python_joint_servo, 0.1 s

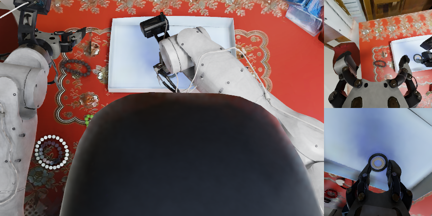R joints -26 -84 21 -53 -35 19 65, 540 -23 21, 28 13 -95, 42 -91 0, 46. L joints 69 -76 -85 -105 73 1 -60, 563 247 198, 82 -11 -56, -15 -99 -1, 120. Camera 93 2 1041, 30 0 -95, 0 -100 0
right.servo_j([-0.446, -1.461, 0.368, -0.926, -0.619, 0.338, 1.133])
right.gripper.move(0.046)
left.servo_j([1.197, -1.322, -1.476, -1.840, 1.272, 0.017, -1.047])
left.gripper.move(0.120)

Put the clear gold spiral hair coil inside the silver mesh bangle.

right.servo_j([-0.422, -1.438, 0.375, -0.989, -0.616, 0.364, 1.185])
right.gripper.move(0.045)
left.servo_j([1.257, -1.306, -1.492, -1.892, 1.258, 0.007, -1.052])
left.gripper.move(0.108)
